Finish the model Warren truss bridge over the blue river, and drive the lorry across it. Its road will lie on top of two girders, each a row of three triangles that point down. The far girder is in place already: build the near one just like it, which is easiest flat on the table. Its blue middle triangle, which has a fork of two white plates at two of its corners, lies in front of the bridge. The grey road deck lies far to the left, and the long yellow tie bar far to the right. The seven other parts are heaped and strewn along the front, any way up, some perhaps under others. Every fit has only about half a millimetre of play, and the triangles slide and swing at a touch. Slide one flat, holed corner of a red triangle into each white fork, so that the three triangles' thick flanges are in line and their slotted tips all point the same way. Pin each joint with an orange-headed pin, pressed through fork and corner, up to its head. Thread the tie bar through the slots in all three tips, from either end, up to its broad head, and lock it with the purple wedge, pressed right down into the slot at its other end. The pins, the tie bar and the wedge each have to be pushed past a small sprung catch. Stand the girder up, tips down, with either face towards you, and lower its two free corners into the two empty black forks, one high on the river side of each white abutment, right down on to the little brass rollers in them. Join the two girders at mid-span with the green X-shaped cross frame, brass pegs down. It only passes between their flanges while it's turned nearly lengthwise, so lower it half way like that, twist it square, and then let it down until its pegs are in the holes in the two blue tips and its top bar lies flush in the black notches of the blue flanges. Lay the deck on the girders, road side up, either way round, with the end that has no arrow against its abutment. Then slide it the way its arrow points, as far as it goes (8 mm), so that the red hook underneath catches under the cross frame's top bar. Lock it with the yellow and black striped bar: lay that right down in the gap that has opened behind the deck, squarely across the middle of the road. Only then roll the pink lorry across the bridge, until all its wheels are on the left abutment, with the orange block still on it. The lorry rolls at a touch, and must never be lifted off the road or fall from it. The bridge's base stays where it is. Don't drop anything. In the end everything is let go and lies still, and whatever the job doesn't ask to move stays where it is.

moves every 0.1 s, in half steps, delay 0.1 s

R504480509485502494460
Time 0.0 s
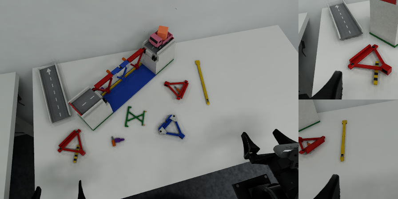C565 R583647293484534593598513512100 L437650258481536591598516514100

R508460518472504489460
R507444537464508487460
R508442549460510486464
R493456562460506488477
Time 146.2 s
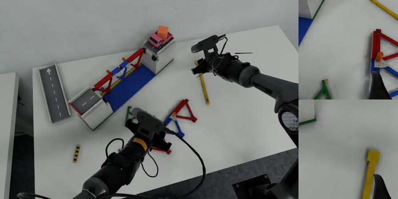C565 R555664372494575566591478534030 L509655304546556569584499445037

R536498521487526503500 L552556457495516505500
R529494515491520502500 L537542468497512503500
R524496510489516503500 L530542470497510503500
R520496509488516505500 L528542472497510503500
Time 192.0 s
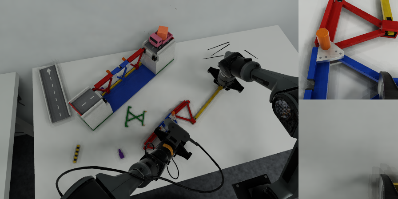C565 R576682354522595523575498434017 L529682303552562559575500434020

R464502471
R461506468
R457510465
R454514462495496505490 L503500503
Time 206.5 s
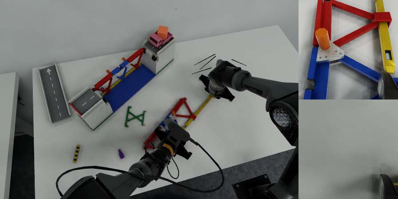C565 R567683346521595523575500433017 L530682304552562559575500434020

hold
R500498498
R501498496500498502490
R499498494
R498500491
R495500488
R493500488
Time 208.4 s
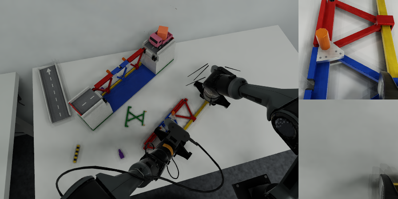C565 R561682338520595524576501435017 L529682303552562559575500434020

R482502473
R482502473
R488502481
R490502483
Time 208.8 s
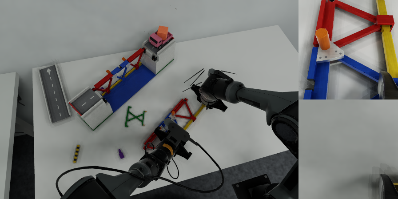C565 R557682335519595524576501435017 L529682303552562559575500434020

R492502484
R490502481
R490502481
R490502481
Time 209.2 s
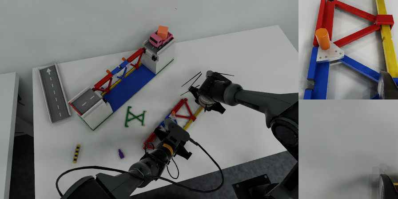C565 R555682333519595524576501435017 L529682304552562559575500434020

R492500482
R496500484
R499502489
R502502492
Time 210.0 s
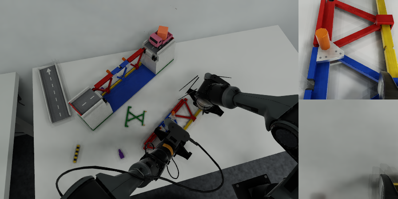C565 R554682331519595524576501435017 L529682304552562559575500434020

R503500497
hold
hold
hold
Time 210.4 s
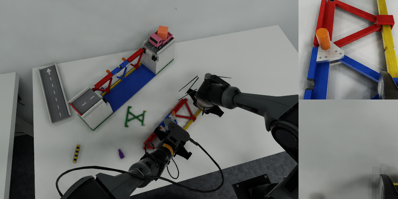C565 R554682330520595524575501434017 L529682304552562559575500434020

L500500498500500500517
L502500499500500500517
L502500499500500500511
L504496501
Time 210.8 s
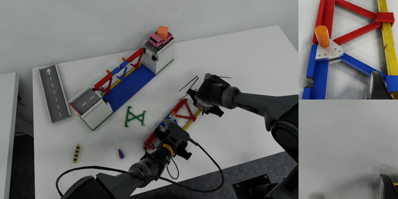C565 R554682330520595524575501434017 L529682303551562559575500434036

L504480501
L504464501
L504452501
L503440503
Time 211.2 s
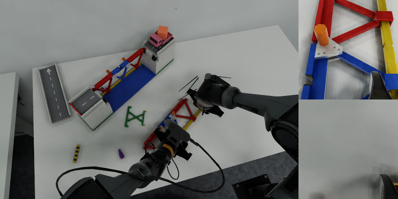C565 R554682330520595524575501434017 L529681302551564558575500434036

L501434502
L497432497
L485432484
L474434471
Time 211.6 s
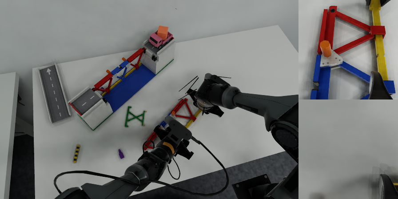C565 R554682330520595524575501434017 L529673302551563558575500434036

L460454455
L453472447
L453488447
L460492455
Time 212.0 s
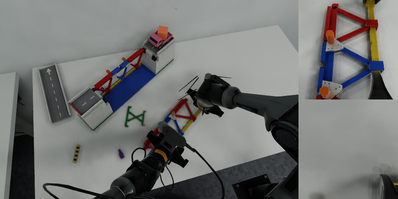C565 R554682330520595524575501434017 L522668294551564557575500434036

L469490468507500496500
L483486484507500496500
L489484487507500496500
L491484487508500494500
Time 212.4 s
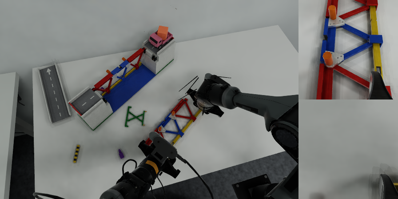C565 R554682330520595524575501434017 L516670288550565557575500434036

L489484487508500494500
L490486491507500496500
L492484492507500496500
L494484492507502496500
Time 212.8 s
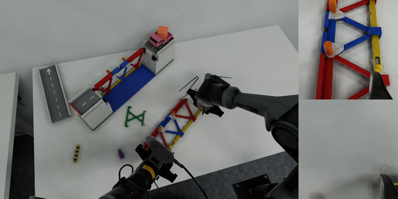C565 R554682330520595524575501434017 L514670285550565557576500435036

L492484492507502496500
L493486494507500496500
L496484499507500496500
L500482502508500494500
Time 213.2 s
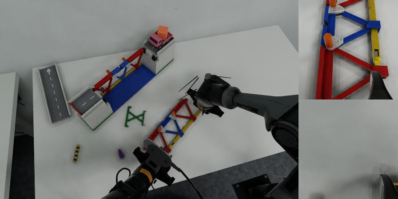C565 R554682330520595524575501434017 L512671283550565557575500434036

L503482505507500496500
L503482505505500495500
L503482505505500495500
L502482507505500495500
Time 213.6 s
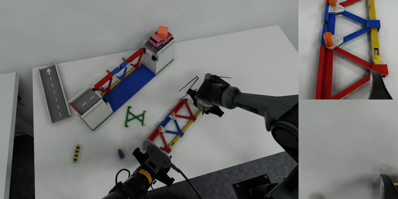C565 R554682330520595524575500434017 L512670282550564558575500434036

L501486504505500495500
L501492504
L500496502
hold
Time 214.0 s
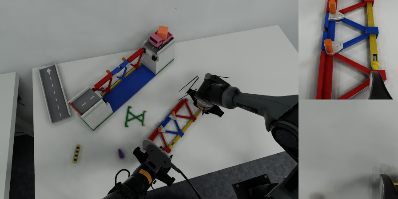C565 R554682330520595524575500434017 L513669283552562559575500434036

hold
hold
L507516514500498500500
L514532528500496500500
L519546533
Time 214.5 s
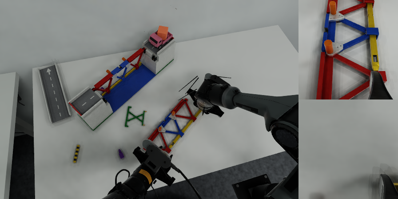C565 R554682330520595524575500434017 L513669284552562559575500434036

L520548536500496500500
L517542525
L511534515
L504530509
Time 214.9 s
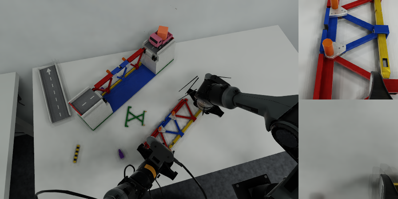C565 R554682330520595524575500434017 L516676288551562560576500436036

L502530507
L503526505
L503522503
L501516502
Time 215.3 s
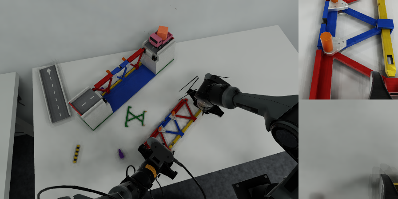C565 R554682330520595524575500434017 L516680288551561560577500436036

L501512502
L500510502500502502474
L500508502500502502474
L500508502498502501487
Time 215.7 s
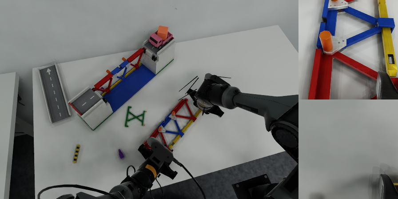C565 R554682330520595524575500434017 L516681288551561560576500435017

L500508500
L500508500
L499506498
R495500495 L497506497
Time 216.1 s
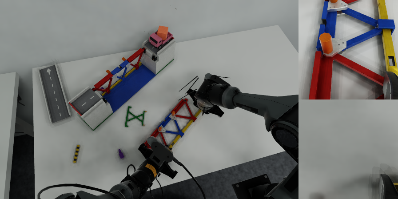C565 R554682330520595524575500434017 L517681289552561560576500435011

R490500489 L497506497
R487500486 L497506497
R484500482 L497506497
R484500482 L497506497
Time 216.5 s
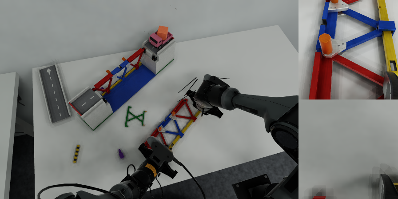C565 R553682329520595524576500435017 L517681289552561560576500435011

R484500482 L497506497
R484500480 L499504498
R482500479 L499504498
R484500482 L499504498
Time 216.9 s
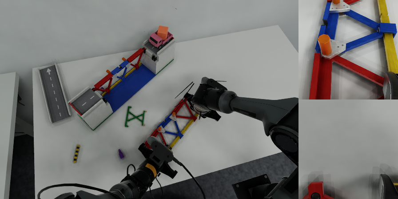C565 R551682326520595524576500435017 L517681289552561560576500435011

R485500484 L499504498
R489500487 L499504498
R489500487 L499504498
R487500485
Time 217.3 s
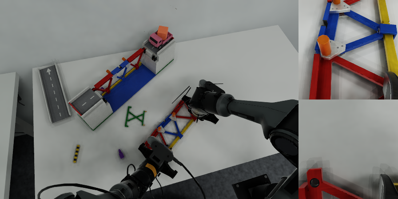C565 R549682324520595524576500435017 L517681289552561560576500435011

R489502485
R492502490
R493500494
R493502494
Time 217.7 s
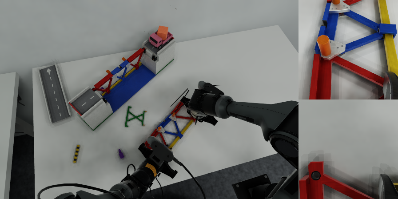C565 R548682322520595524576500435017 L517681289552561560576500435011

R493502494
R493502494
R493502494
R495502495
R495502495
